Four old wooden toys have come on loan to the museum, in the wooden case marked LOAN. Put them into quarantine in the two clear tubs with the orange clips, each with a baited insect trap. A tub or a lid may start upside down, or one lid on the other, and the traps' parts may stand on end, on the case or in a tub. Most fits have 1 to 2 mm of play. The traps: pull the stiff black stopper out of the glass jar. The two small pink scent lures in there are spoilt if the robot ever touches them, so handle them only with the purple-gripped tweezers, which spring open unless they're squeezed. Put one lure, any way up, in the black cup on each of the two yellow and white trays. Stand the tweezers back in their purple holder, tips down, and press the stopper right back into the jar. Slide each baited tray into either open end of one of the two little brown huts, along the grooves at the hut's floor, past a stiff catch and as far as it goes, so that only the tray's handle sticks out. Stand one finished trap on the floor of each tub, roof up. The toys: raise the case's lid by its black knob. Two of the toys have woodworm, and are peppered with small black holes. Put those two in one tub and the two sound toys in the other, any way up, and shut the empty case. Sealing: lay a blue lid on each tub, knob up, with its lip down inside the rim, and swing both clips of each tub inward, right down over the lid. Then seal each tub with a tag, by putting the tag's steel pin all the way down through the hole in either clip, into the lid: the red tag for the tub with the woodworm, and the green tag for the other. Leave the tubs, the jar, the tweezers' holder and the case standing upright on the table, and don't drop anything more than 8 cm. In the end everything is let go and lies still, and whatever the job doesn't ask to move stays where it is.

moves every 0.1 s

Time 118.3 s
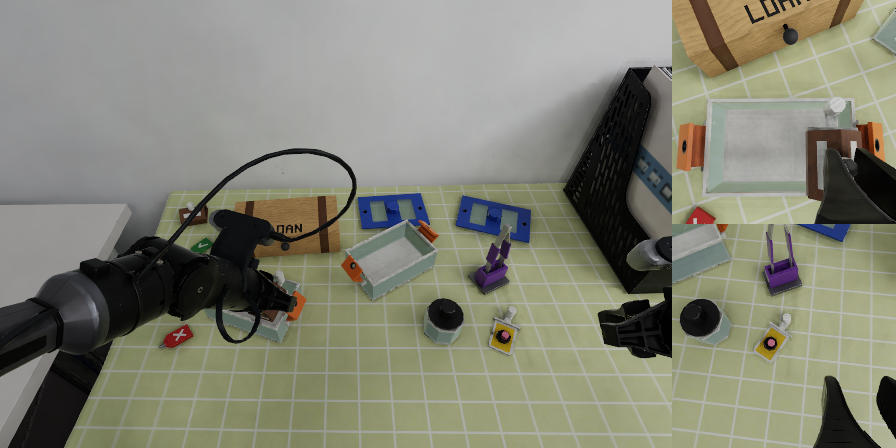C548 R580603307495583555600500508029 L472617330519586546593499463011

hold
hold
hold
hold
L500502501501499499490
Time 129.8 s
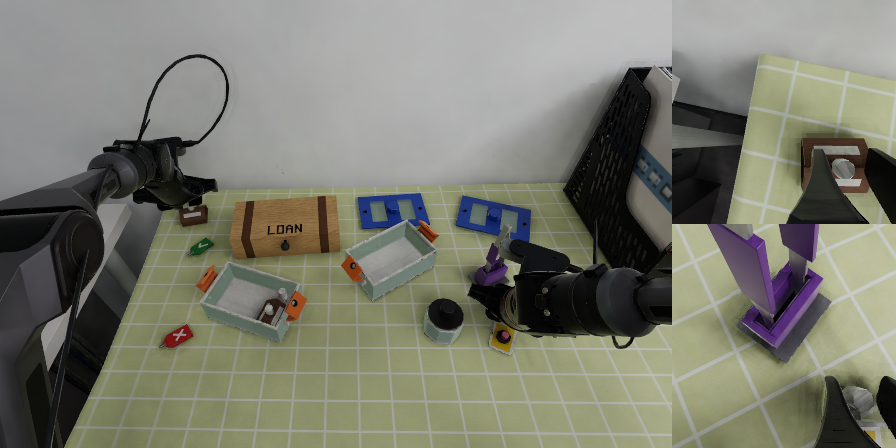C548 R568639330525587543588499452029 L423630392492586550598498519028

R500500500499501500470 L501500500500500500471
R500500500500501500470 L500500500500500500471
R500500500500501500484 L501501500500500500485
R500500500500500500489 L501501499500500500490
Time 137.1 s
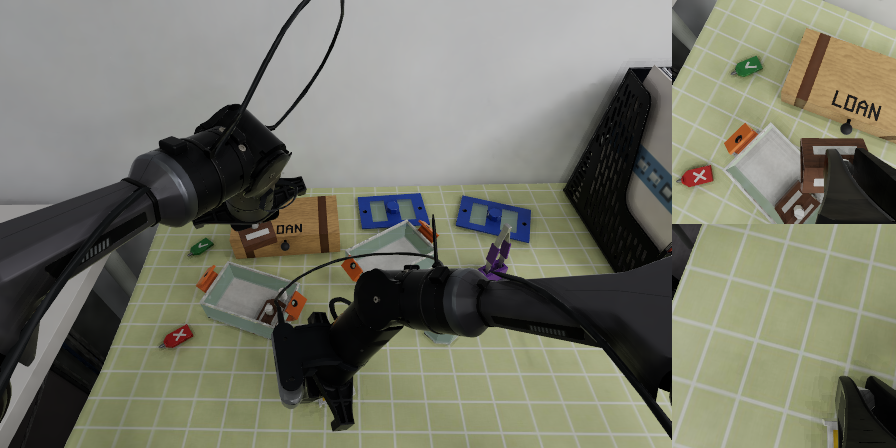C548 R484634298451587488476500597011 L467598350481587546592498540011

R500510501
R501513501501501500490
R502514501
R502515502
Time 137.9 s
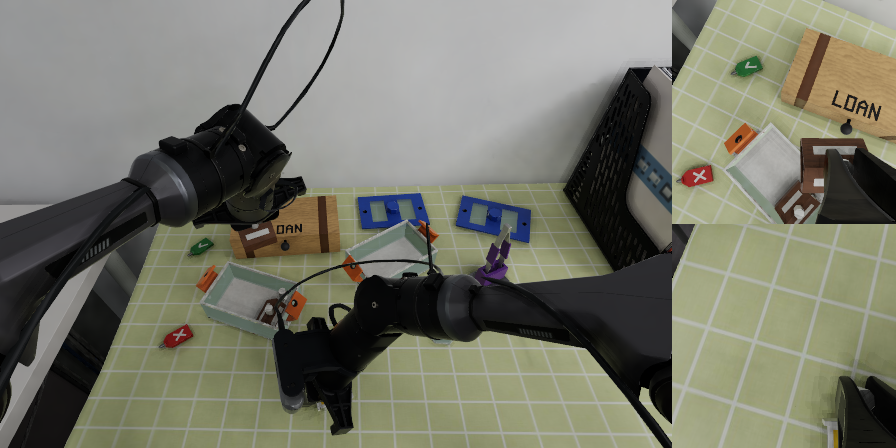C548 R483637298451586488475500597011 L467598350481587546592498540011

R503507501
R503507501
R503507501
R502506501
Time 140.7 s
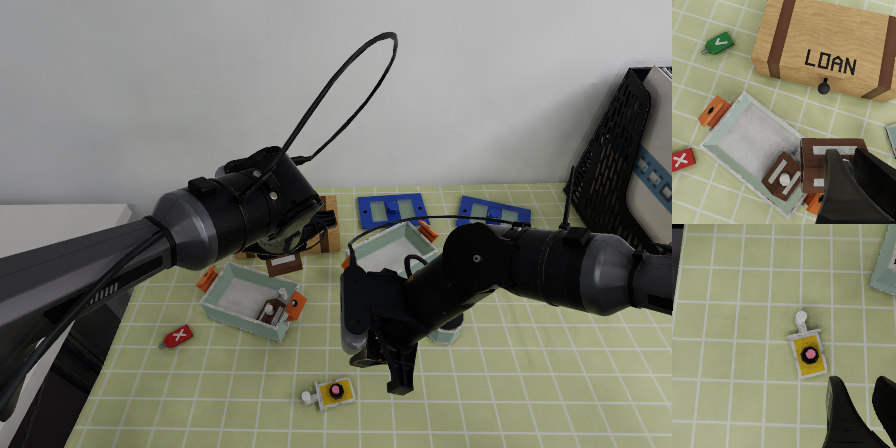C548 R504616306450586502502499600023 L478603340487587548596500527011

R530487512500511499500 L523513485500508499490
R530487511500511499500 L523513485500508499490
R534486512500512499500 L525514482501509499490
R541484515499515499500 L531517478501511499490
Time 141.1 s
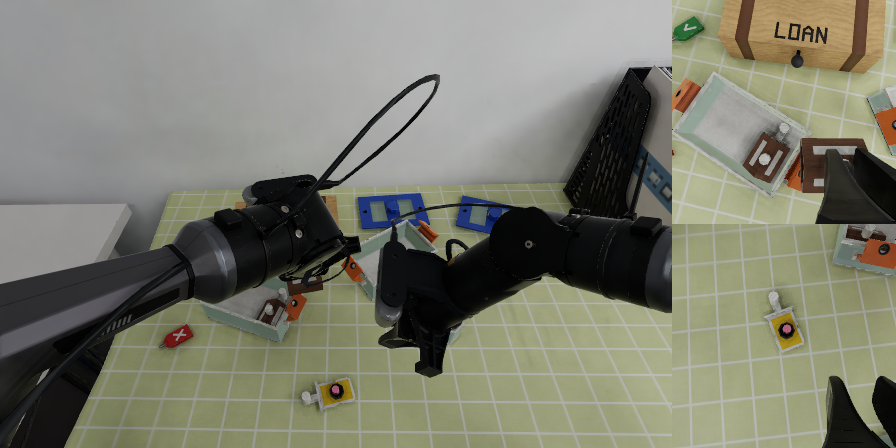C548 R514612310450586509516499599023 L487607334492587549599499517011

R531488511500511499500 L523513484500507499490
R531488510500511499500 L523513484500507499490
R535486511499513499500 L525515482500509499490
R541484514499516499500 L531520478500511500490
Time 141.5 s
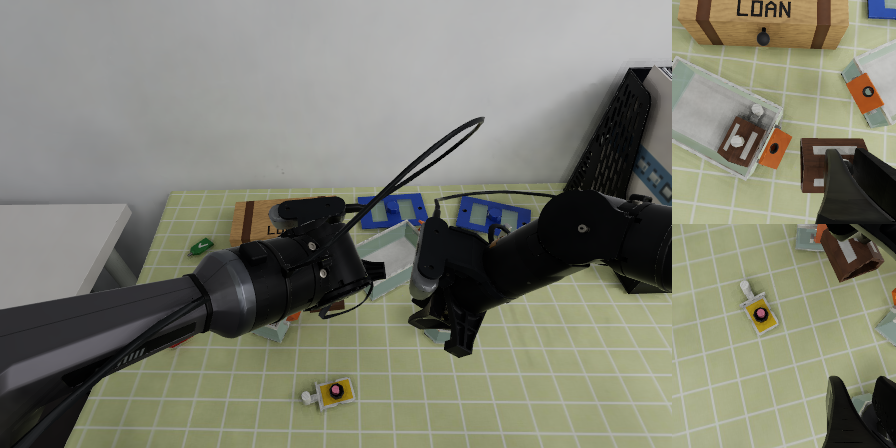C548 R524608314452586516530499595023 L495610328498586550600498507011

R531488509499511499500 L522517484500508500490
R531489509500511498500 L522517484499508500490
R535487510500512498500 L525519481499509500490
R541484514500516499500 L531522477499511500490
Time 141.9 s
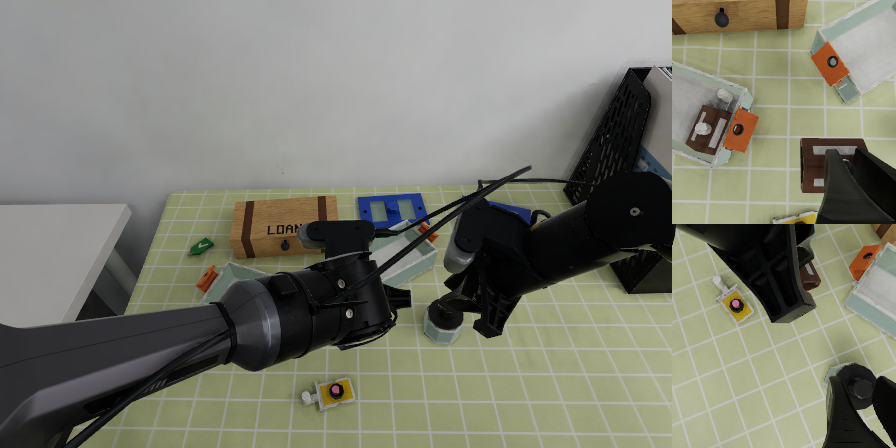C548 R534604318455586522543499590023 L503613322503586551600498497011

R531489509499511499500 L522518483499508500490
R531488510499511499500 L522518483499508501490
R534485512500513499500 L524519481499508501490
R538482514501515499500 L528521478499510501490
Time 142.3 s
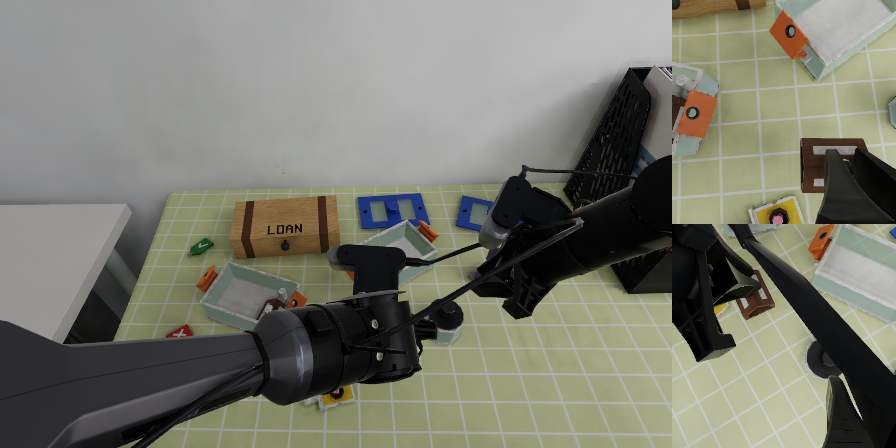C548 R544601321458587527555501583023 L511618316507586550599499487011

R530484512501511499500 L523517483499508500490
R526485510501510499500 L519515486500507499490
R523487508501508499500 L517513488500505499490
R523487508501508499500 L516513489500505500490
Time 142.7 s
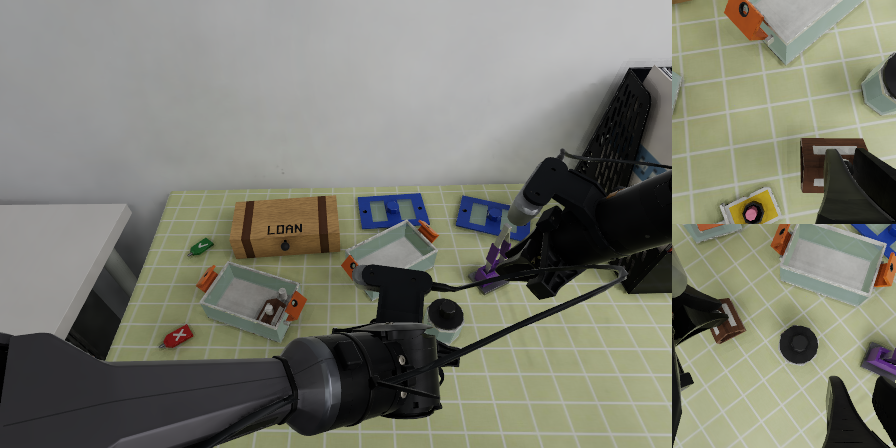C548 R552598324462587531564501577023 L517621312512586550598499480011

R520488507501507499500 L514513489499505500490
R517489506501506499500 L512511491499504500490
R515490505501505499500 L511508493499503499490
R513490505501505499500 L510507495499503500490
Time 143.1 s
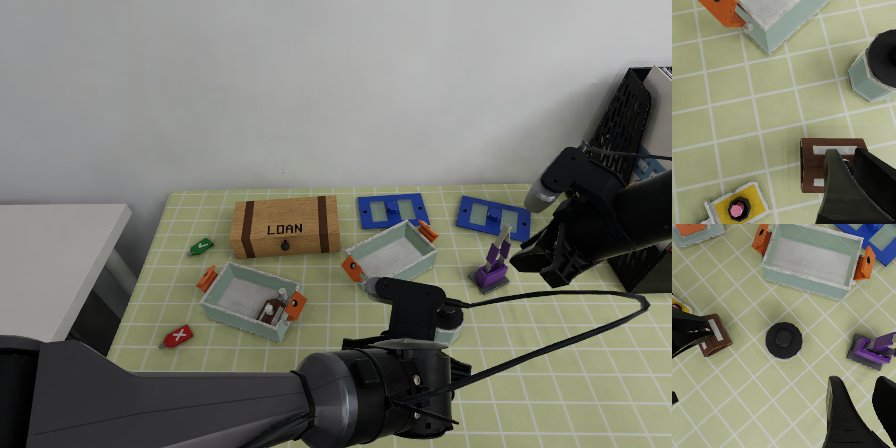C548 R556596326463587533568501573023 L520623309513586549597499476011

R513490504501504499500 L510507495
R513491504501504499500 L510508495500503500490
R513491504501504499500 L509508494
R510492503501503499500 L506507496
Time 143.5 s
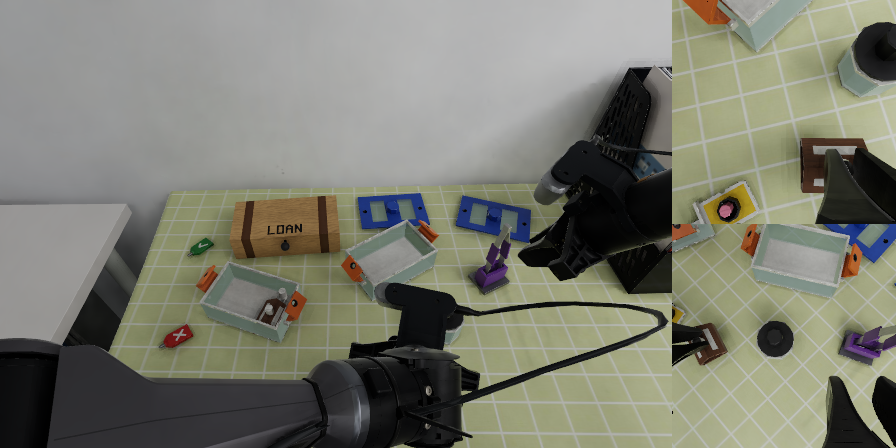C548 R559595327465587534571501570023 L522624307514586549596500473011

R507493502 L504506498
R505494501 L503505499
R505494501 L503505499
R505494501 L503505499
R505494501 L503505499
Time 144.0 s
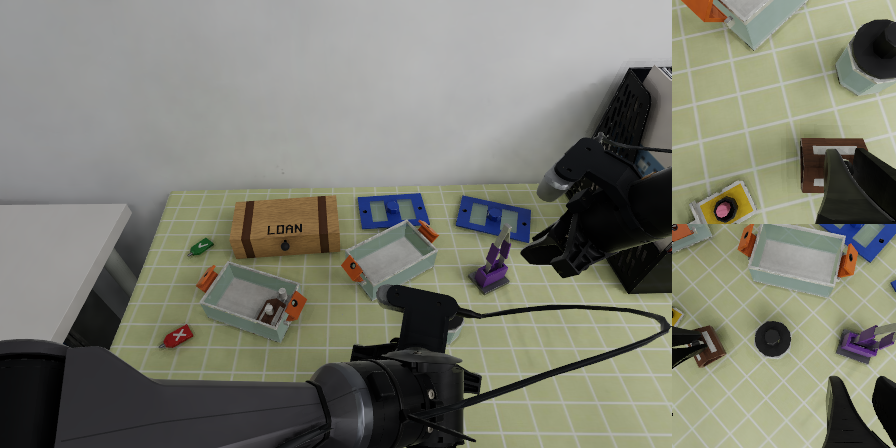C548 R559594327465587535572501570023 L523624307514586549596500473011

R504495500 L502504499
R502497500 L501502499
hold
hold
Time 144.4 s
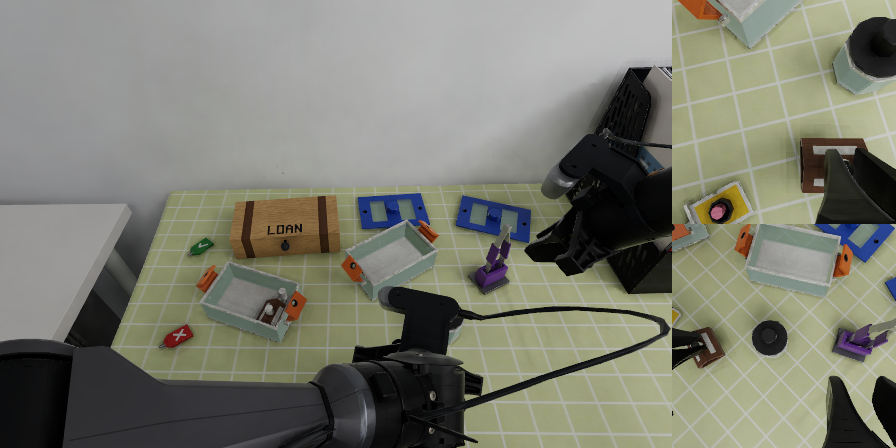C548 R560593327466587536572500569023 L523625307515586548596499473011

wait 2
L499505500500501500490
L500508500
L499511500
L498512500
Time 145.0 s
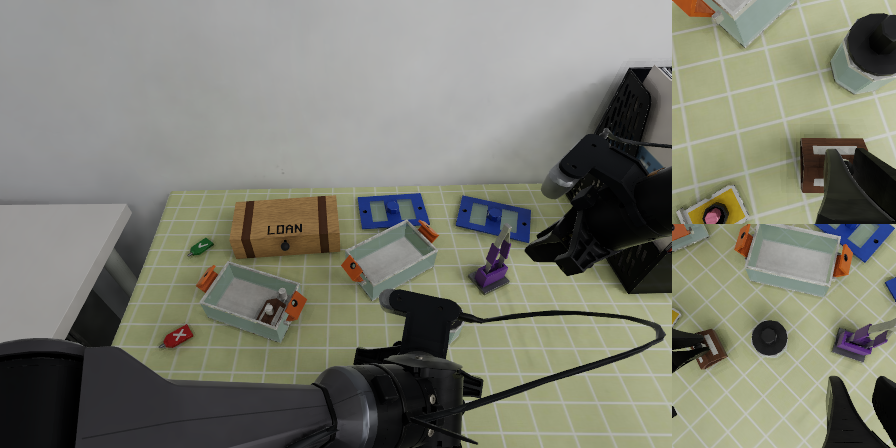C548 R560593327466587536572500569023 L524627307516586548596498472011

L497511501
L498510501
L497510500
L497507500
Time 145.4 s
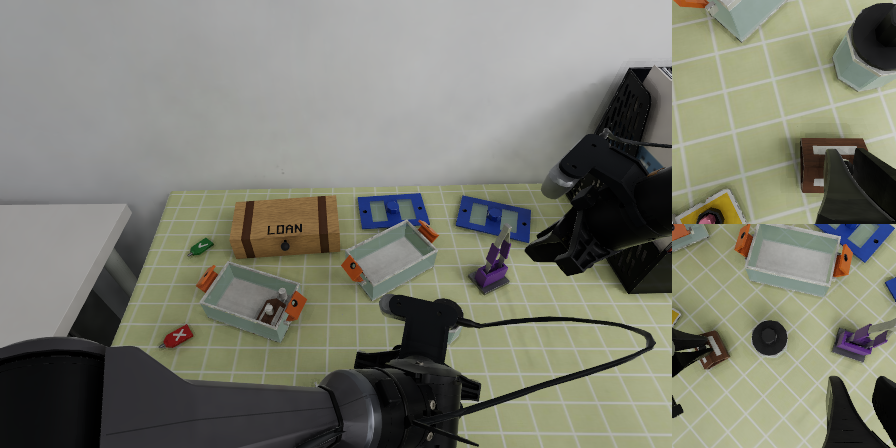C548 R560593327466587536572500569023 L524630307516586548596498472011

L497505500
L497502500
L497502500
L497502500
L497502500
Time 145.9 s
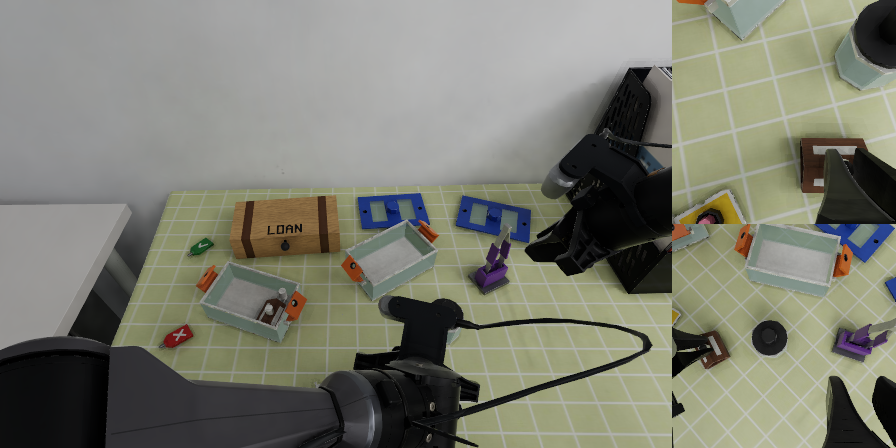C548 R560593327466587536572500569023 L524630307516586548596498472011

L497501500
L498501501
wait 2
L499500500500500500514
L499500500500501500514
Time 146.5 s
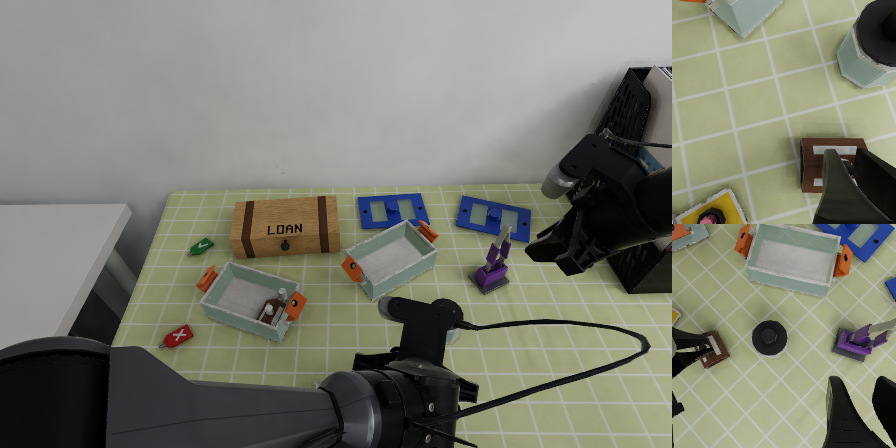C548 R560593327466587536572500569023 L523631307515586548596499472018

L500500500500501500511
hold
L501498501
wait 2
L499484496
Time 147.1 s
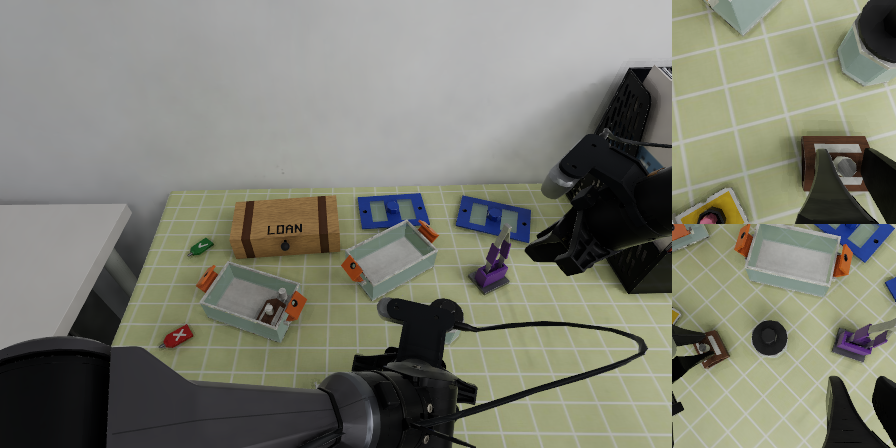C548 R560593327466587536572500569023 L523631306516586548596499471023

L497470492
L497470492
L494466490
L491463489500501500500
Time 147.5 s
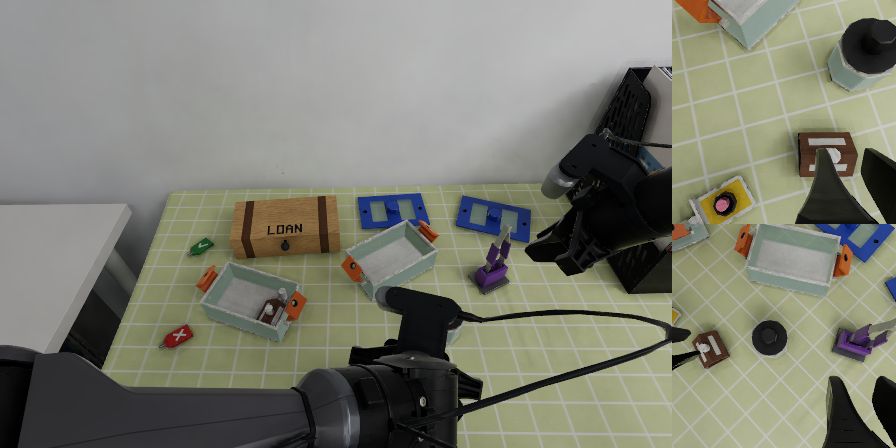C548 R560593327466587536572500569023 L522621305517586548595497470023

L490461489500502500500
R491508494500496500506 L483464485501506499500
R482516488500492500506 L476469482502509499500
R475523484500489500500 L470473479502511499500
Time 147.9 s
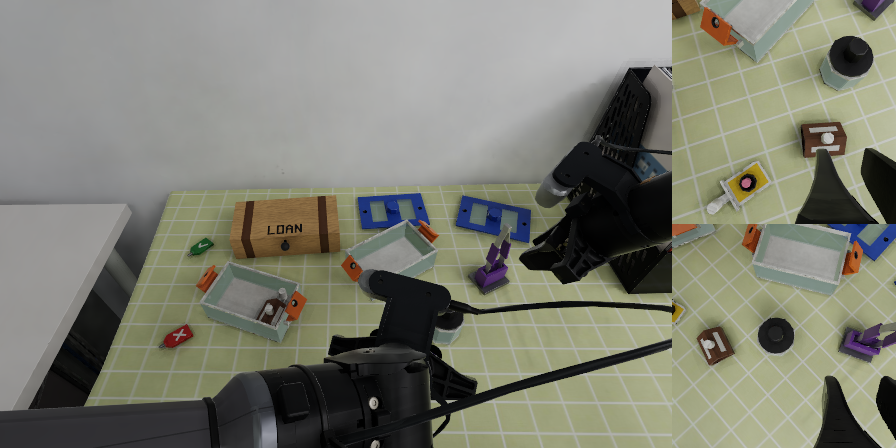C548 R558596325465587534569500572029 L517608301523584549593496463023

R479519488501492500500 L476483483501508500500
R478519488501492501500 L476487480501508499506
R476520487501491501500 L473489476501510499506
R473524484501489501500 L469488472501512498500
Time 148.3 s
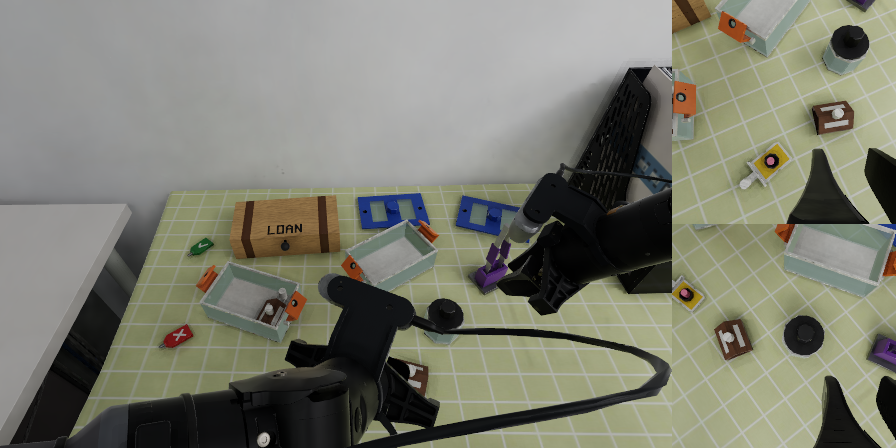C548 R551602321462588530561500579029 L508603295529583548589496454029

R478519488501491501500 L478491478501510498500
R477521487501491501500 L479490482503510498500
R473525485500489501500 L478488484505512498500
R471528483500488500500 L476487485507513498500
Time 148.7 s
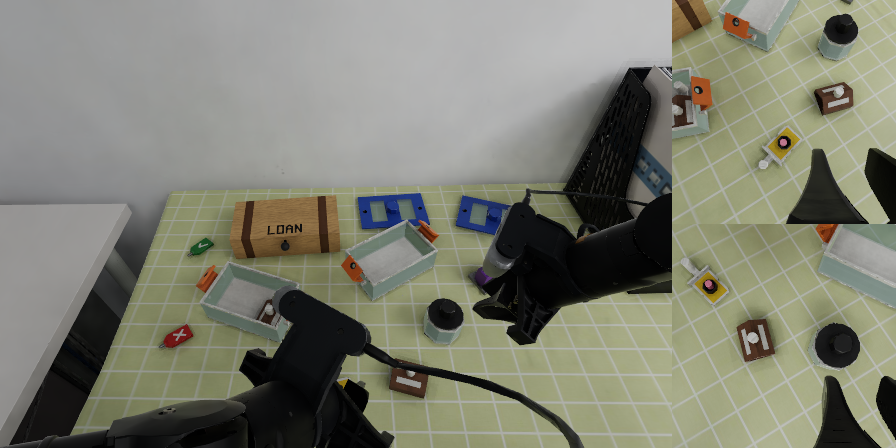C548 R543608316458587526552499586029 L499599290536580548583496444029

R470531482499488500500 L482493498510513499500
R470531481499488500500 L489498511512512500500
R471531481499488500500 L494501519513511501500
R471531481500488500500 L496505525513511502500
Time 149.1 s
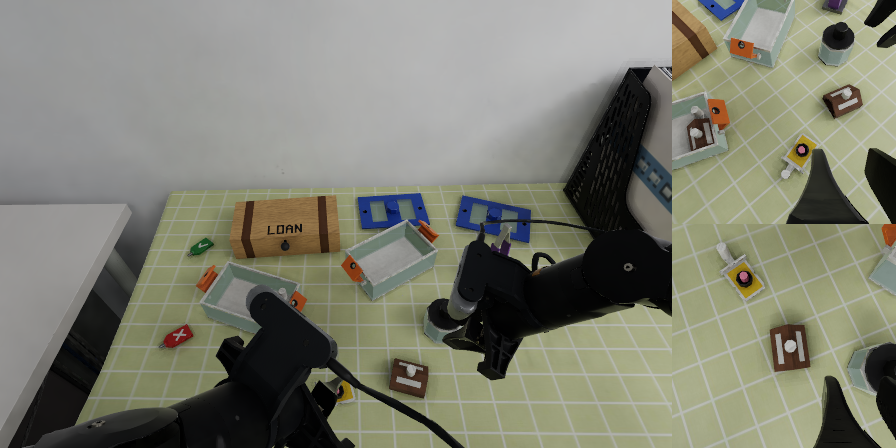C548 R533616310455587520539499592029 L495598293542574552575504434029

R470531480500488500500 L498509529514511503500
R472530481500489500500 L499511529513511504500
R482522487500493500500 L499517530512512505500
R492514493499497500500 L498524531510513507500
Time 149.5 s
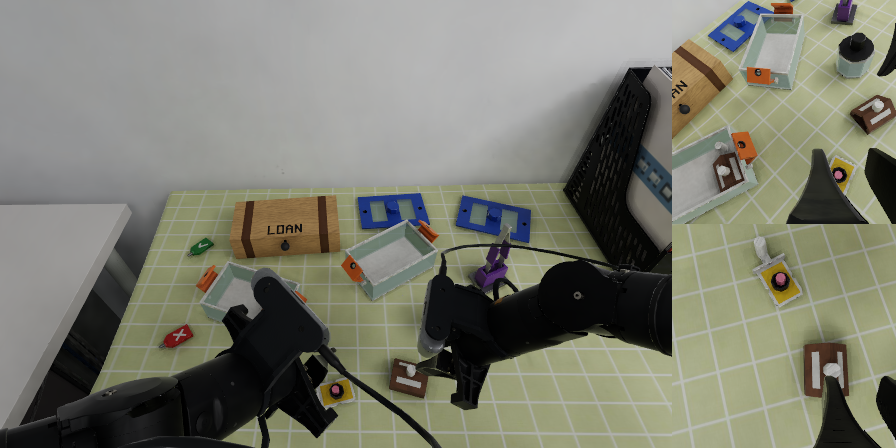C548 R525623305452587515529499596029 L493602303546568557566517427029

R498508497 L498525528509513507500
R500507498 L495530521505515506500
R501507498 L492535515502516505500
R501507498 L490538511499517505500
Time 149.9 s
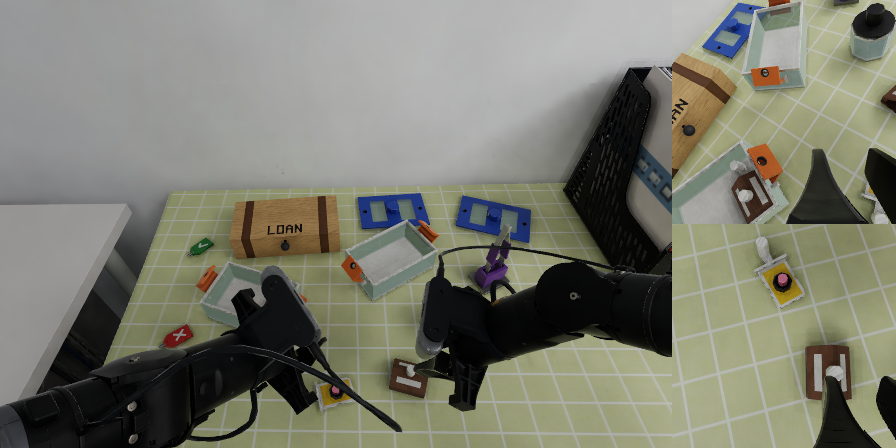C548 R525623305452587514528500596029 L490613311549568555553526419029

R501505498 L489539500495518503500
R500504498 L488540491492518500500
R500502499 L490534487491515498500
L492527482491514495500
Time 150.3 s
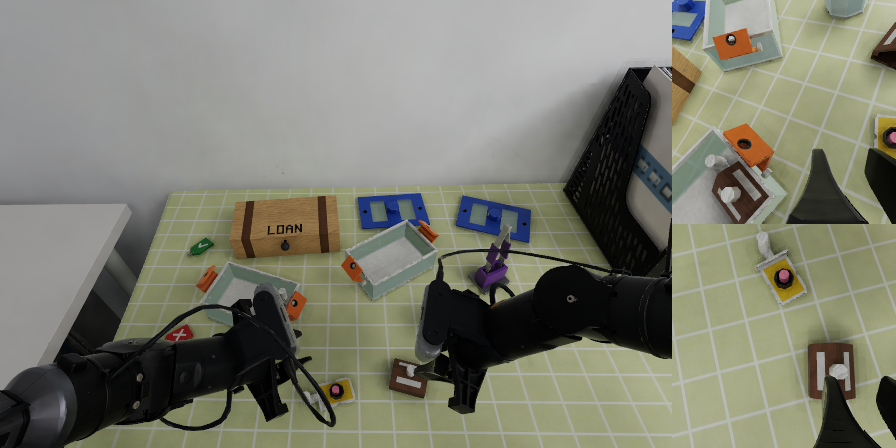C548 R525625305453587514528500596029 L485624309557572540537521409029

L494520480491512493500
L495517479491510492500
L497512482492508494500
L498508484493506494500
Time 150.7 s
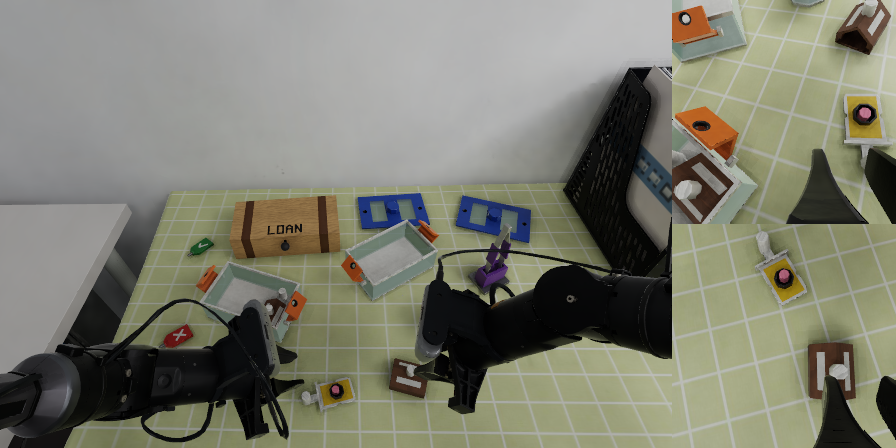C548 R525625305453587514528500596029 L483629304565571527528511405029

L499505485494505494500
L500504486494504493500
L500503487495503494500
L500502488495503494500
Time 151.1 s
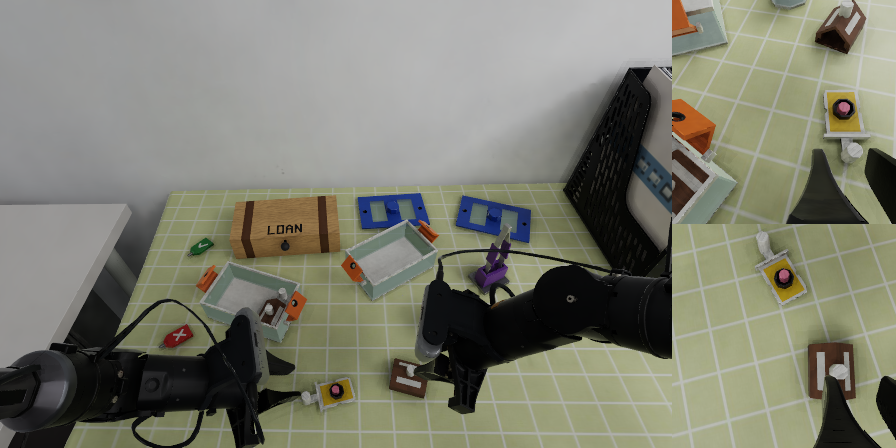C548 R525625305453587514528500596029 L482630300571568521525504403029

L500502488495503494500
L500502488495503494500
L501502491496502496500
L501502494497501497500
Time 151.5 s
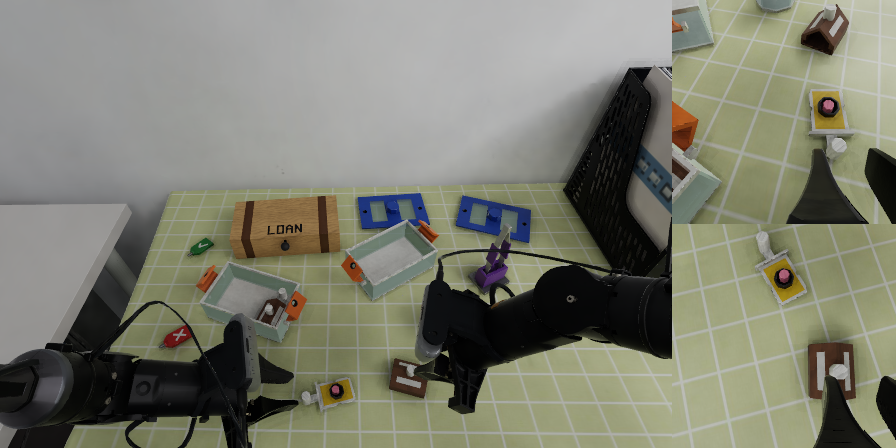C548 R525625305453587514528500596029 L482630297574565517522500402029

L501501496
L501501497
L502501497
L502501497
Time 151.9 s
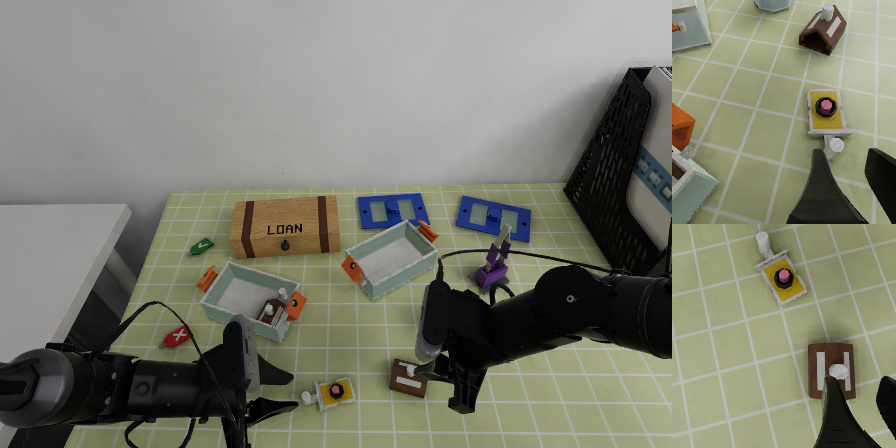C548 R525625305453587514528500596029 L482630297575565516521499402029

L501501498
hold
hold
hold
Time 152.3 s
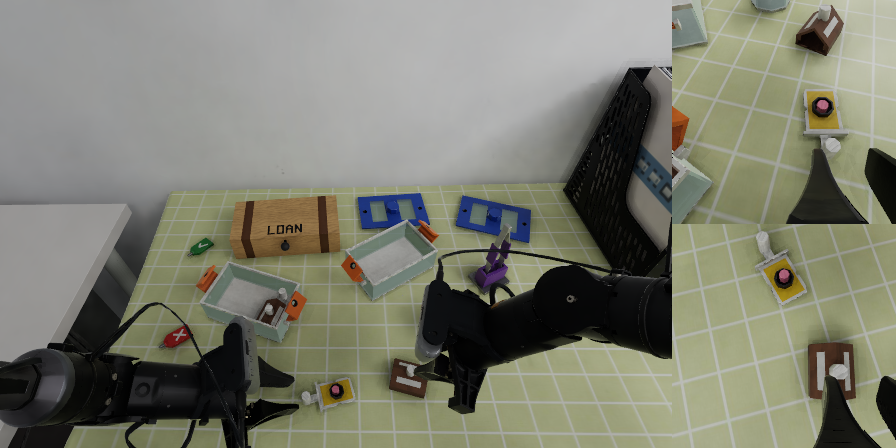C548 R525625305453587514528500596029 L482630296575564515521498402029

hold
R496509500 L507506502
R493517501501499500500 L514513504501498500500
R491521502 L516517505
R491520503 L513518506
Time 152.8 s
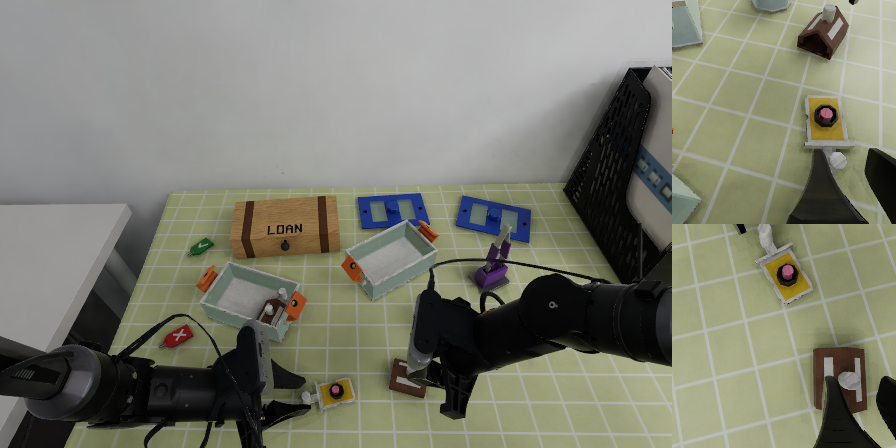C548 R523630305453587514527500596029 L486634297576563516523497403029

R493515504 L509515505
R495512503 L507512503
R497507502 L504507502
R498503501 L502503502
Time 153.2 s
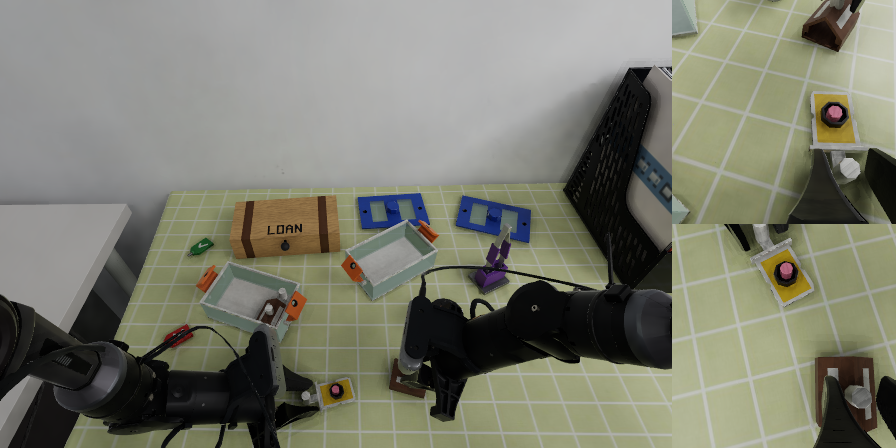C548 R521634305452587514528499596029 L488638298575564517524497403029

R500500501500500500471 L501500501501501500471
R500498500500500500471 L501499501501501500471
R500498500500500500484 L501498501501501500485
R500499500500500500489 L501499501501501500489
